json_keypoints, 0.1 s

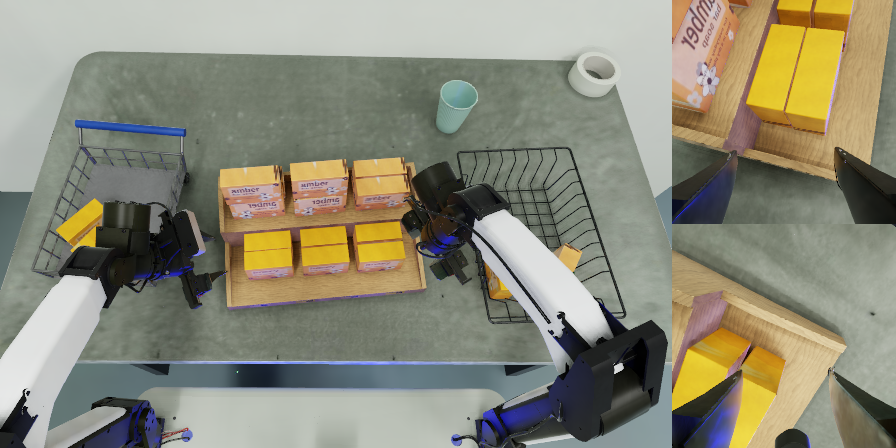R 305 -180 118, 15 4 -99, -85 -51 -15, 51. L 284 193 128, 36 -53 -77, -91 -38 -17, 61. Camera -10 1 883, 43 -2 -90, 0 -100 3
{"right": {"points": [286.6, -184.4, 236.8, 334.9, -161.6, 123.7, 275.0, -197.7, 113.0]}, "left": {"points": [240.7, 256.6, 219.7, 247.1, 177.7, 120.8, 320.8, 208.2, 134.4]}}

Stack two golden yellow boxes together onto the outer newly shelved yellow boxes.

{"right": {"points": [287.1, -204.2, 238.8, 330.1, -175.2, 124.8, 274.9, -220.6, 115.2]}, "left": {"points": [234.5, 281.8, 224.9, 243.1, 201.2, 127.4, 316.2, 236.7, 139.1]}}
